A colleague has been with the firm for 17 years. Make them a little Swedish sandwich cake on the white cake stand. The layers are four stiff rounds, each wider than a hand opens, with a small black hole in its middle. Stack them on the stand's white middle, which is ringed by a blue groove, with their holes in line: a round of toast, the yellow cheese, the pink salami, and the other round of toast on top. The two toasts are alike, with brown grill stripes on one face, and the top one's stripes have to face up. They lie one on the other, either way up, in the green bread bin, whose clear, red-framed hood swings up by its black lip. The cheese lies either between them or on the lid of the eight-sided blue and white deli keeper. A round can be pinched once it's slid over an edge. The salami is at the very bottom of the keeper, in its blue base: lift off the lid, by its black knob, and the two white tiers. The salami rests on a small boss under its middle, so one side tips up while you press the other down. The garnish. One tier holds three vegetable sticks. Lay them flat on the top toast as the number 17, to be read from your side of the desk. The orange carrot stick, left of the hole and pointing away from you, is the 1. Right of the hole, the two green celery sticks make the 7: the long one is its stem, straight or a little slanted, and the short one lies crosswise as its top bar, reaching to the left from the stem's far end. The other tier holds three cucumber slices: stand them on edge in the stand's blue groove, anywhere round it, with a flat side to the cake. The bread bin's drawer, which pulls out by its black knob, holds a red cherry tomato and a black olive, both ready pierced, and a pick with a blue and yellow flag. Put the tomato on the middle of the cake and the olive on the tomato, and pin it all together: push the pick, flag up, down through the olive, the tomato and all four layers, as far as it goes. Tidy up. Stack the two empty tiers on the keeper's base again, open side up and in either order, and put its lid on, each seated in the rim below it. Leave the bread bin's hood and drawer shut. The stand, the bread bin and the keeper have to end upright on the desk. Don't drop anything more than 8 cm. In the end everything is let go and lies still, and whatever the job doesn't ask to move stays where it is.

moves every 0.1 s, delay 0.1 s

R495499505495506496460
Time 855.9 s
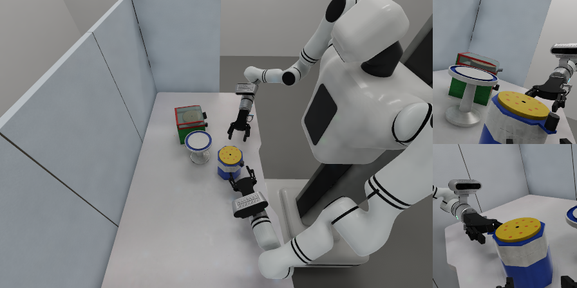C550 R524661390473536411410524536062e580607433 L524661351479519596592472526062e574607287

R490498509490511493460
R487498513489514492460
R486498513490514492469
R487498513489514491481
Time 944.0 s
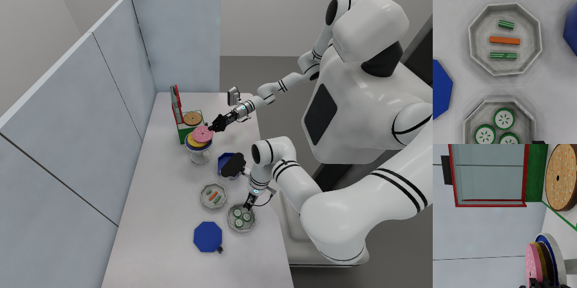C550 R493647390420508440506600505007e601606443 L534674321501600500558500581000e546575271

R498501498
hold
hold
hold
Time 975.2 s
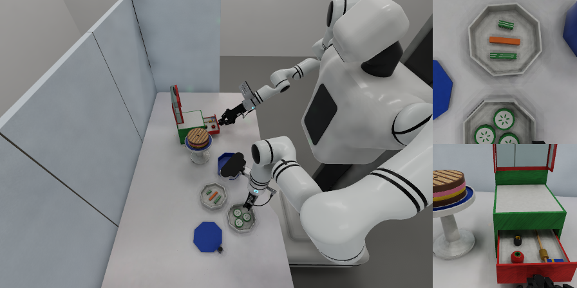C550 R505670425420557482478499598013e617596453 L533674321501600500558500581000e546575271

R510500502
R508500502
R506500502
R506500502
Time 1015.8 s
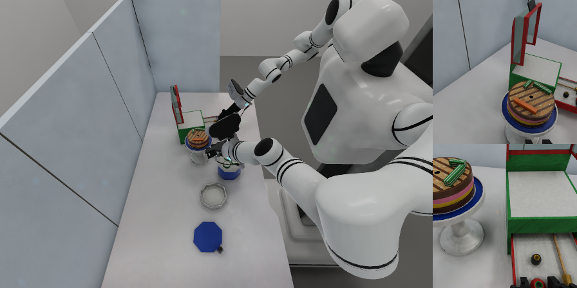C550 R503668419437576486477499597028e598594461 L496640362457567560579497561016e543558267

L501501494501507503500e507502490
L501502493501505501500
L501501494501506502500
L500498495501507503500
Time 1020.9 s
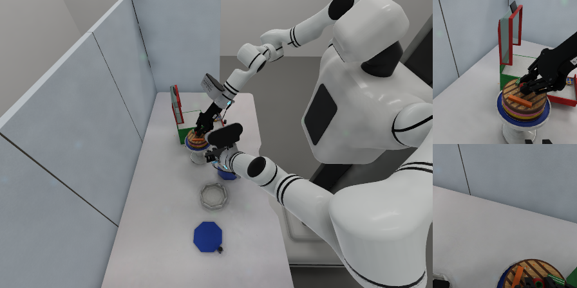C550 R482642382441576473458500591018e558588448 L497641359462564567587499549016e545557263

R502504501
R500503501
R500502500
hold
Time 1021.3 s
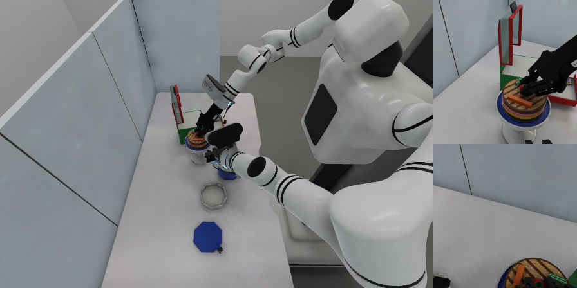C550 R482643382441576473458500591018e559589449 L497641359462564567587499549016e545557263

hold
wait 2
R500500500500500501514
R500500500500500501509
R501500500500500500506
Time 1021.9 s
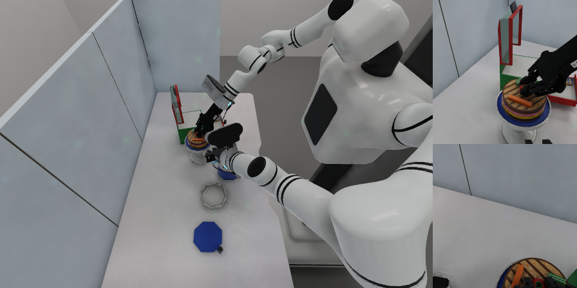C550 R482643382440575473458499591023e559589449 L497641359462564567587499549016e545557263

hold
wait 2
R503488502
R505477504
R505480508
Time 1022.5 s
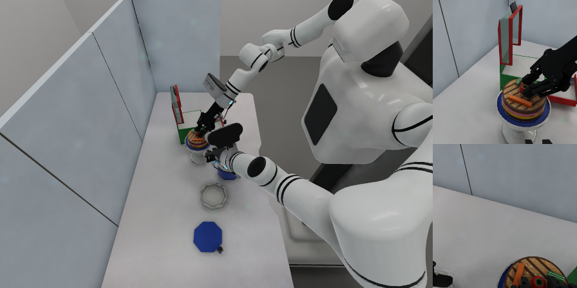C550 R483640382441576473458500591027e560588450 L497641359462564567587499549016e545557263

R506490513
R510502524
R512508532500499500500
R513511536
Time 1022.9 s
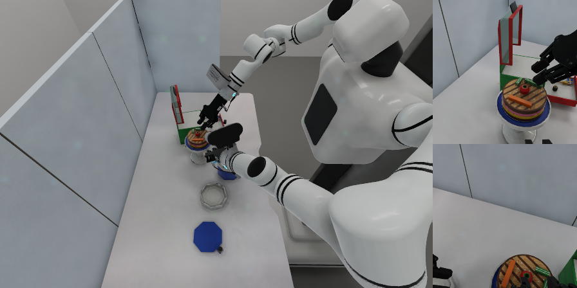C550 R486637388440575472456499590027e563586455 L497641359462564567587499549016e545557263

R512513535500500499500
R512517533
R512519533500500499500
R509514523
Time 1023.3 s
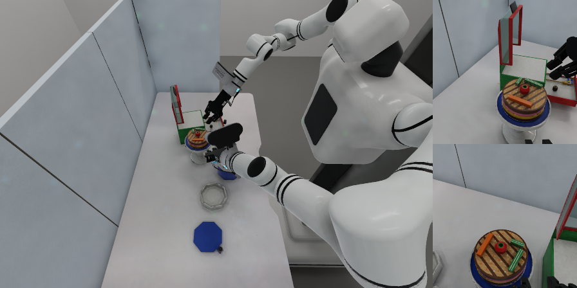C550 R491642401441575470455500589027e574584465 L497641359462564567587499549016e545557263

R508517521501500499500
R508522521
R511527526
R508518518
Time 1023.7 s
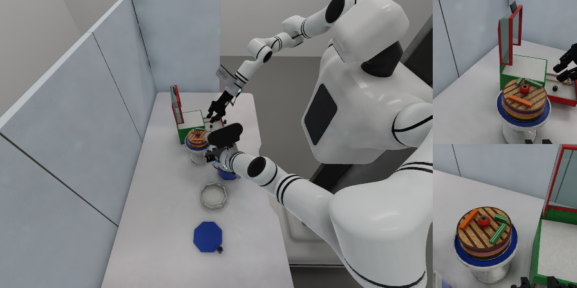C550 R494650409442576471454499589027e582583469 L497641359462564567587499549016e545557263

R506515514500500499500
R505514513
R506514514
R505511511
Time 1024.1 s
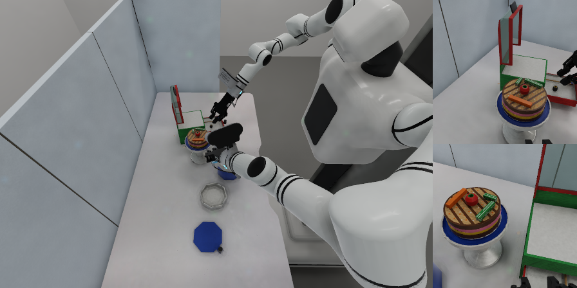C550 R496656415442576470453499588027e587582470 L497641359462564567587499549016e545557263

R504509509500499500500
R503507507
R502506506
R502505505
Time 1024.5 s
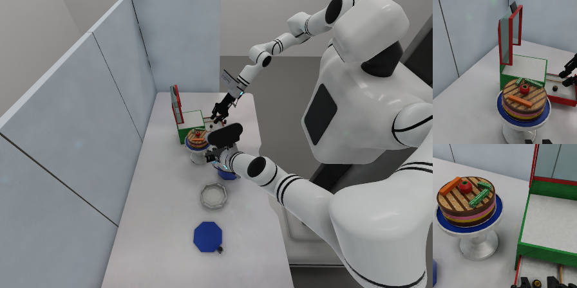C550 R497659418442576470453499588027e588581471 L497641359462564567587499549016e545557263

R502505505
R502505505
R503505505
R502504504
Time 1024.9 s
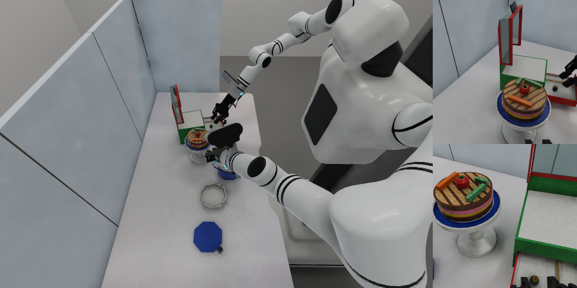C550 R498661419442576470452499588027e589580472 L497641359462564567587499549016e545557263

R501502503
hold
hold
hold
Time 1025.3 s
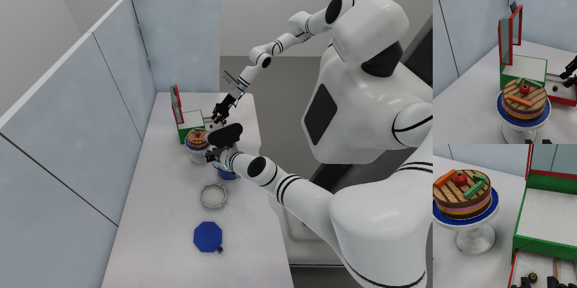C550 R498661420443576470453499588027e589580471 L497641359462564567587499549016e545557263

hold
R494505497
R489508494
R487506491
R490504493499500499500
R494505495
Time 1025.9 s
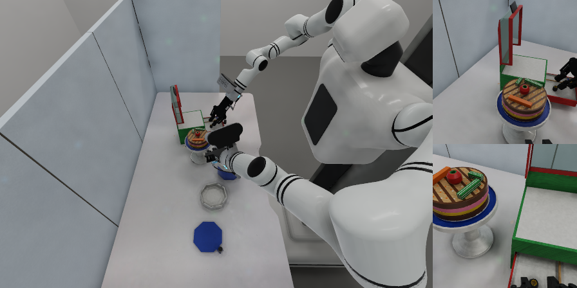C550 R495664419443577470453499588027e586582470 L497641359462564567587499549016e545557263

R496506496
R498506497
R499504497
R500505498
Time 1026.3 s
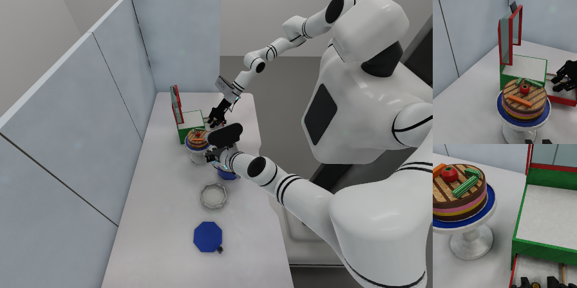C550 R494667418443577470453500588027e584583469 L497641359462564567587499549016e545557263

R500505498
R499506499
R499503498
hold
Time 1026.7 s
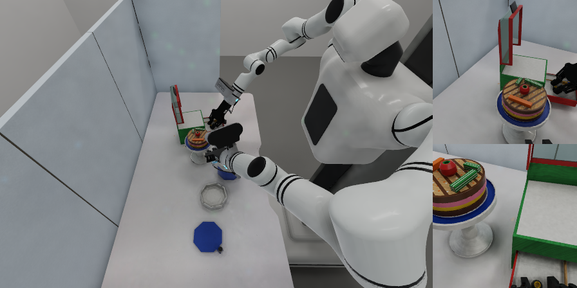C550 R494669418443577470453500588027e584584468 L497641359462564567587499549016e545557263

hold
hold
hold
hold
hold
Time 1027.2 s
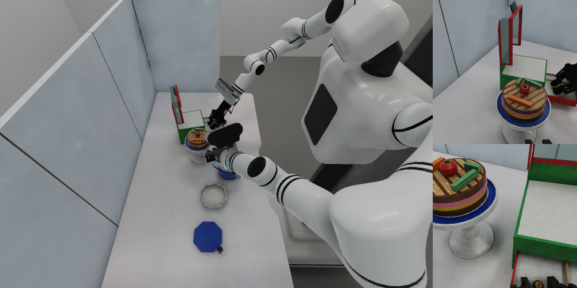C550 R494669418443577470453500588027e584584468 L497641359462564567587499549016e545557263

hold
hold
R500500500500500501481
R500500501500500501481
R500500501500500500488
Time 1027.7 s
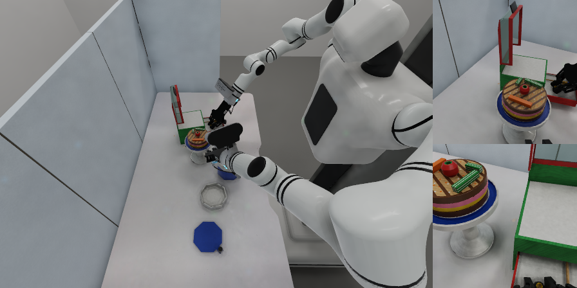C550 R493669418443576470453500588016e584585468 L497641359462564567587499549016e545557263

R500500501500500500495
R500501501501500500495
R501501501501500500495
hold
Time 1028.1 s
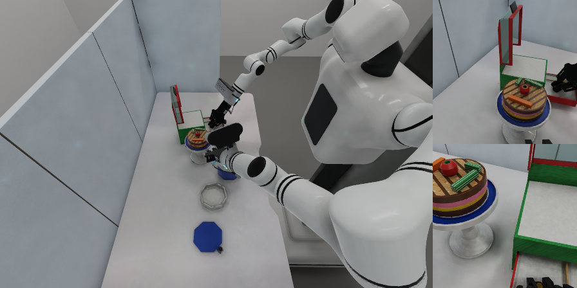C550 R493669418443577470453500588013e584585468 L497641359462564567587499549016e545557263

hold
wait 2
R500484500
R499469499
R495463493
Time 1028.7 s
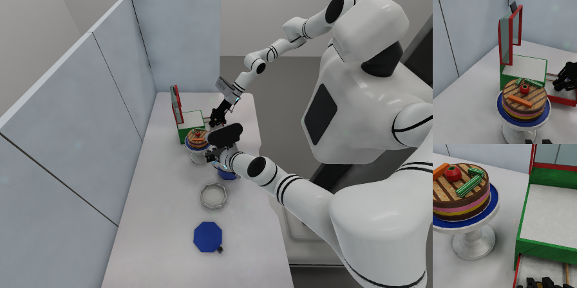C550 R494665417443577470453500588013e584584468 L497641359462564567587499549016e545557263

R494467486
R489462472501500500490
R486458465501501501490
R484459455500500502490
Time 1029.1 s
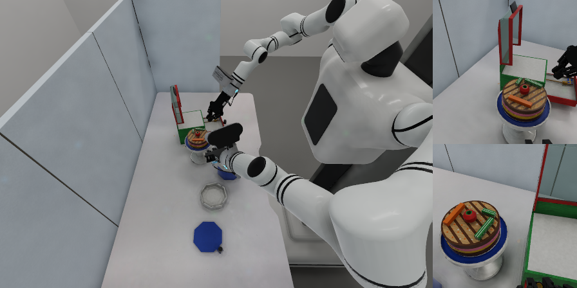C550 R491650410443577471455500589013e578581468 L497641359462564567587499549016e545557263

R484465453500501501490
R485475456
R487484464e467499477
R491491473501500500490
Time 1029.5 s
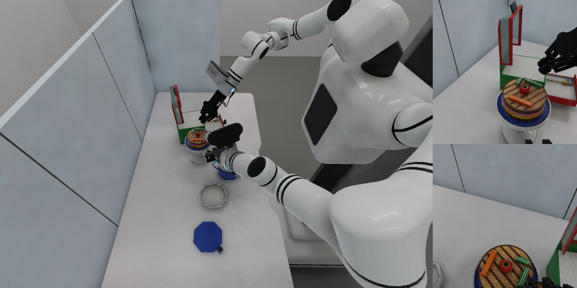C550 R485638393442576472457500590013e564582459 L497641359462564567587499549016e545557263

R492492479
R494494482
R495498486
R497500488
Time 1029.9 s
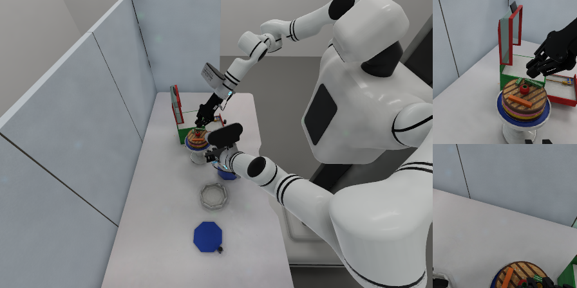C550 R482635385442577473457500590013e556582453 L497641359462564567587499549016e545557263

R498500491500501500490
R499503496
R499505498
R500506499
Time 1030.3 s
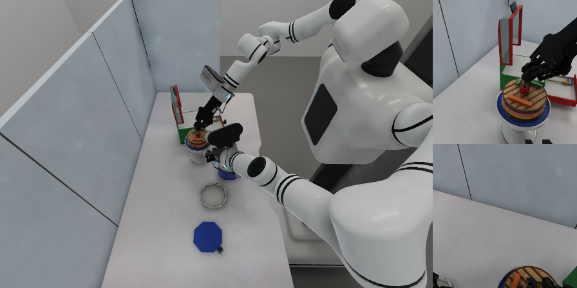C550 R481636382442577473458500591013e554582450 L497641359462564567587499549016e545557263

R500506499
R500507500
R500506500
R500504500
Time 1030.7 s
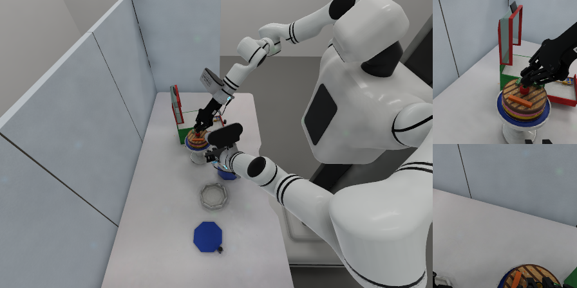C550 R481638382442577473458500591013e555584450 L497641359462564567587499549016e545557263

hold
hold
hold
R500502499
R500503498
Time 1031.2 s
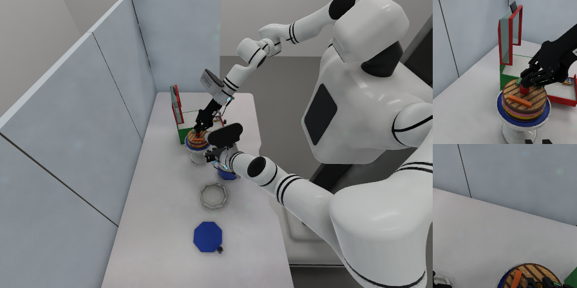C550 R481639382442577473458500591013e555584450 L497641359462564567587499549016e545557263

R500503498
R500502499
hold
hold
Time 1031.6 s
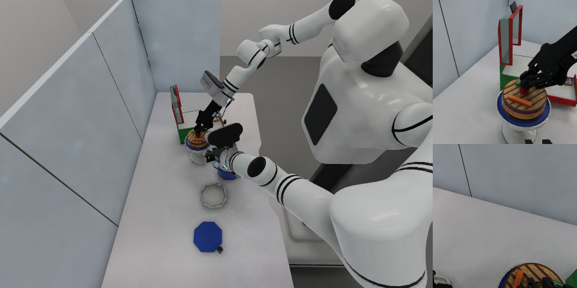C550 R481639382442577473458500591013e555584449 L497641359462564567587499549016e545557263

hold
hold
R500501500500500500514
R500501500500500500509
R500500500500500500506
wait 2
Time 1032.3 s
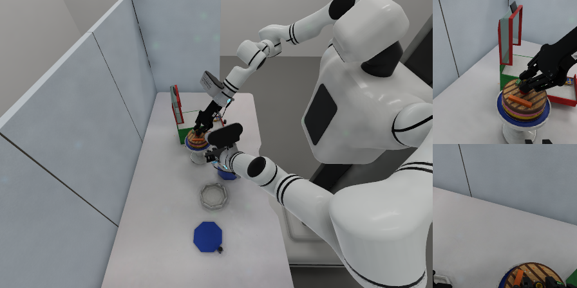C550 R481640382442577473458500591022e555584450 L497641359462564567587499549016e545557263

hold
R502488502
R505477503
R505480507
R506490512501501500500
R509503524501504500500
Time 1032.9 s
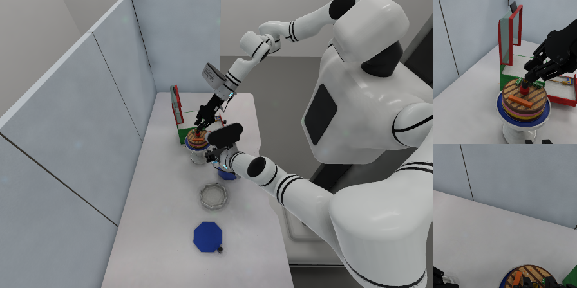C550 R483633383442577473458500591022e556582452 L497641359462564567587499549016e545557263

R510509531500505500500
R510513531500504500500
R509514529500504500500
R511518529500504500500
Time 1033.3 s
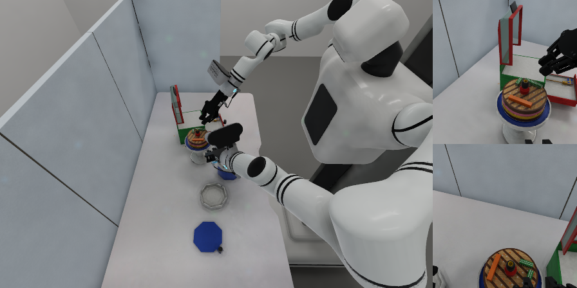C550 R487636394440576476463500593022e563583458 L497641359462564567587499549016e545557263

R512520531501504500500
R508513520
R507513519500502500500
R508517523500503500500
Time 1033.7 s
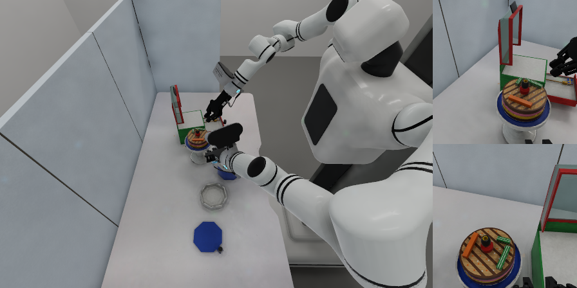C550 R491643403439576479467500594022e573585463 L497641359462564567587499549016e545557263

R511524531501504499500
R507515519
R507515520500503500500
R508518523500503500500
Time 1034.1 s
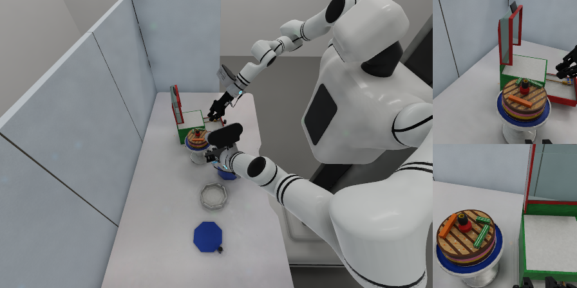C550 R493649412438576481470499596022e582586466 L497641359462564567587499549016e545557263

R511523529500504499500
R507514519
R507512516
R505511514501501500500
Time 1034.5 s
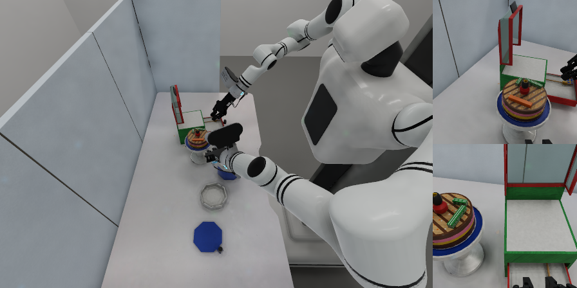C550 R496656420437576483474500597022e589586468 L497641359462564567587499549016e545557263

R506512515501502499500
R504508511
R504507509500501500500
R504506508
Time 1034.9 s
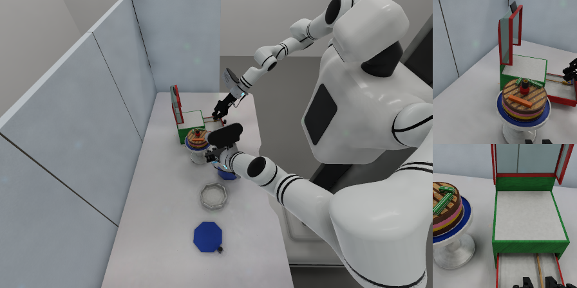C550 R498660425437576485475499597022e593585469 L497641359462564567587499549016e545557263

R503505506
R502505505500501500500
R502504505
R502504504
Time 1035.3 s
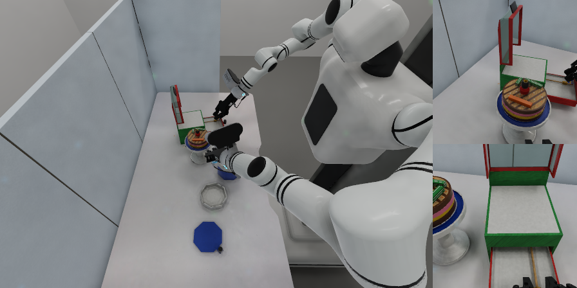C550 R499662428437576485477499597022e594585469 L497641359462564567587499549016e545557263

R502504504
R502503504
R501501502
hold
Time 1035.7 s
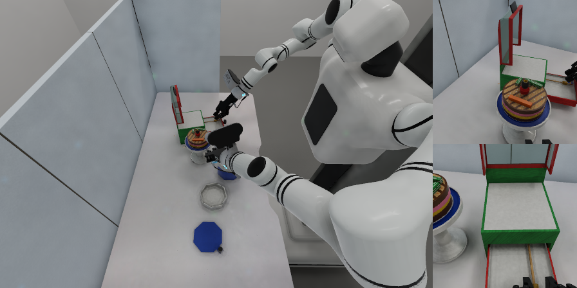C550 R499663429437576485477499597022e595585469 L497641359462564567587499549016e545557263

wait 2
R499505501
R498509501500501500500
R498509498
R497507497
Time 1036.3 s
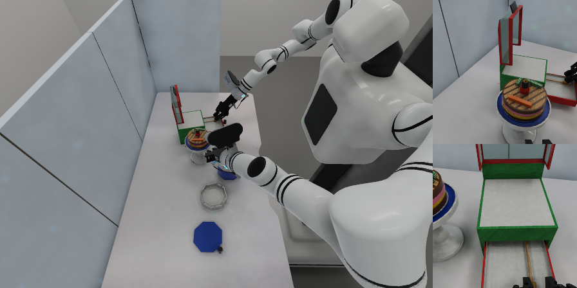C550 R499665429437576486478499597022e595586468 L497641359462564567587499549016e545557263

R498505499
R498503499
R499504498
R499505498
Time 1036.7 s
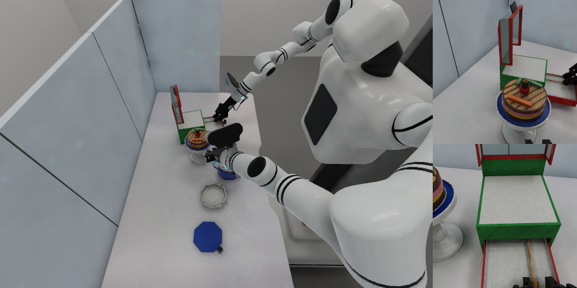C550 R499667429437576486478499598022e595588467 L497641359462564567587499549016e545557263

R499505498
R499503499
hold
hold
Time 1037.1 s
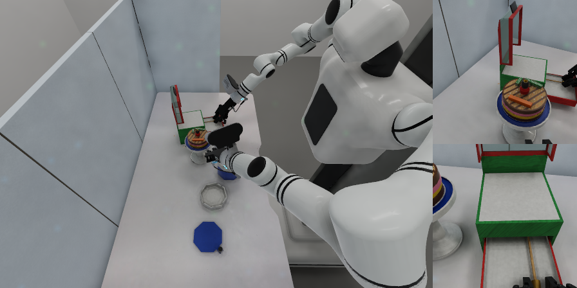C550 R498669429437576486478499598021e595588466 L497641359462564567587499549016e545557263

hold
R500500499500500499484
R500500499500500499485
R500500500500500500492
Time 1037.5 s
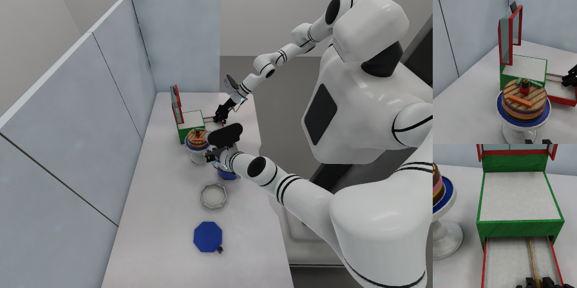C550 R498669429437577486478500597012e595588466 L497641359462564567587499549016e545557263

hold
hold
hold
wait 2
R501495500501500494490
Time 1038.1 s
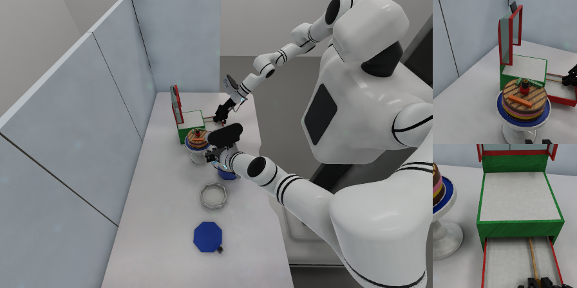C550 R498669429437577486478499597010e593588467 L497641359462564567587499549016e545557263

R501490500503500488490
R498490500503499491490
R497493500501499497490
R501497501501500498490
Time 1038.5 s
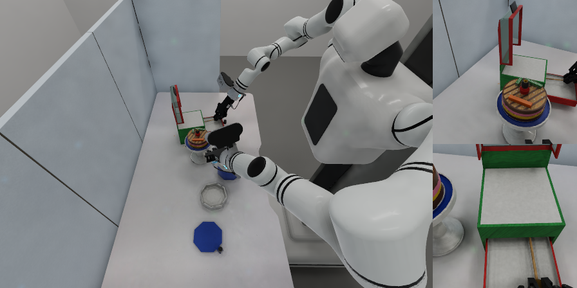C550 R499667429446584488478500597010e586584469 L497641359462564567587499549016e545557263

R502498501
R507497501
R514497503
R514498505
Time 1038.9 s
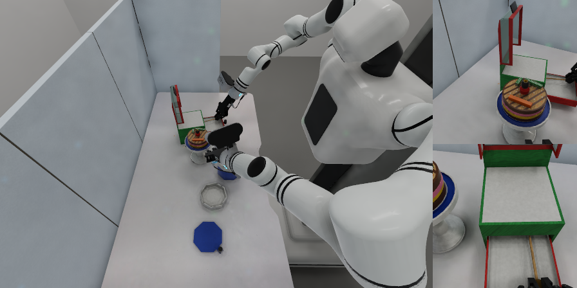C550 R501665429447584488477499597010e586582470 L497641359462564567587499549016e545557263

R511499505
R507489504
R505480504
R502470499
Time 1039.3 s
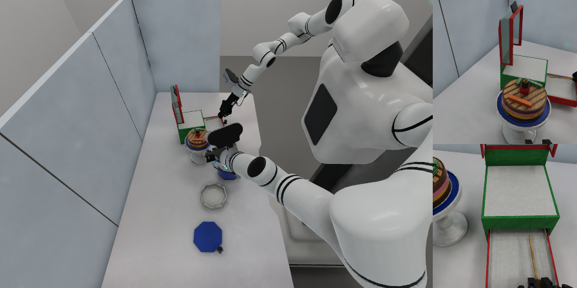C550 R505662430448584488478499597010e589580471 L497641359462564567587499549016e545557263

R499465494500500501490
R490461480499500504490
R485462471499500506490
R480460462499499507490
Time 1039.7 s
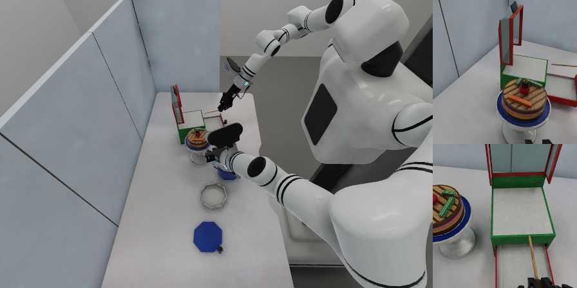C550 R504648425445583489479500598010e585577473 L497641359462564567587499549016e545557263

R479458460499499507490
R478457458499499508490
R478457458499499508490
R479457457498499508490
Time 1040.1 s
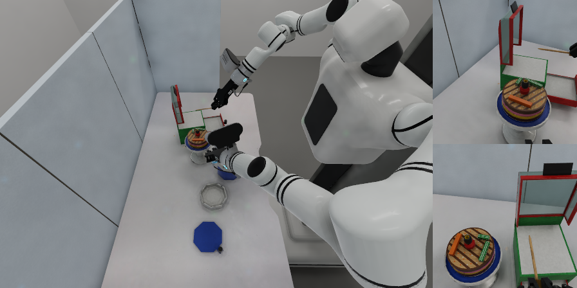C550 R496632410438577488480499598010e570578466 L497641359462564567587499549016e545557263

R479456457498499508490
R488473473514482508490
R495489489530466508490
R499498501535463507490
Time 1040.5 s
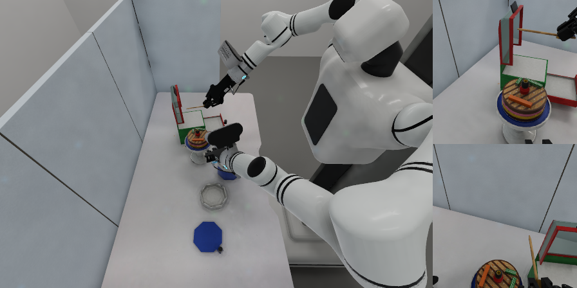C550 R490620397432572485463484591010e556574458 L497641359462564567587499549016e545557263

R497496501535463508490
R497497502535464508490
R497496501535463508490
R497496500535463508490
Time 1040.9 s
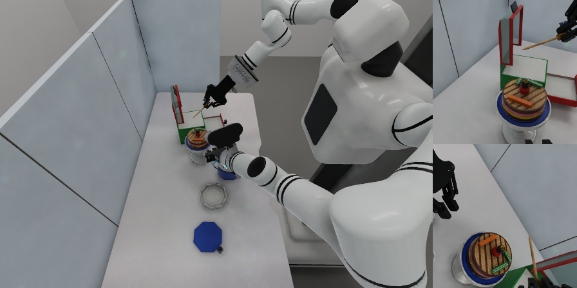C550 R490620397433573486428441537010e552560461 L497641359462564567587499549016e545557263

R497496500535463508490
R497496499534463508490
R497495499534463508490
R497495499534463508490
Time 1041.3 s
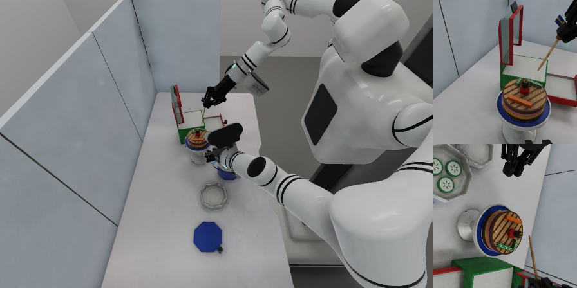C550 R490620397433573486436434462010e549547460 L497641359462564567587499549016e545557263

R497495498534462508490
R497495498534462508490
R497495498534463509490
R497495498534463509490
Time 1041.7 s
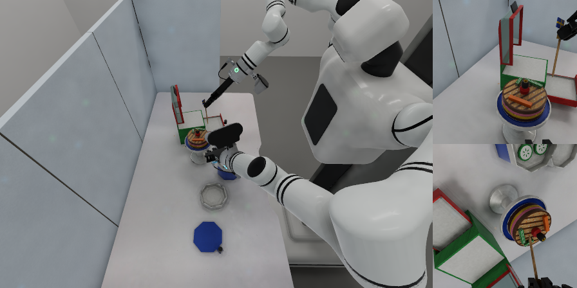C550 R490620397433573486481465408010e547536456 L497641359462564567587499549016e545557263

R498496497535462508490
R491491484519479508490
R485487472502495507490e486518487
R488489469498498505490e486525488
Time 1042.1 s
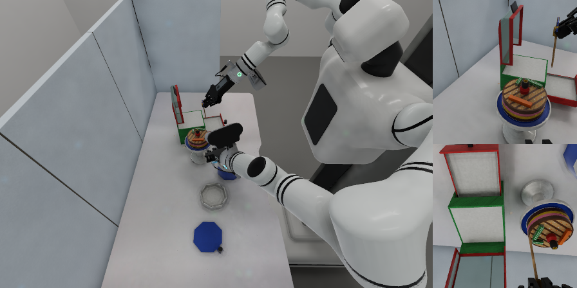C550 R488617394430570486521501402010e545530451 L497641359462564567587499549016e545557263

R496500487
R497499488500501501490
R494496486500501503490
R494495483499499503490e493513491
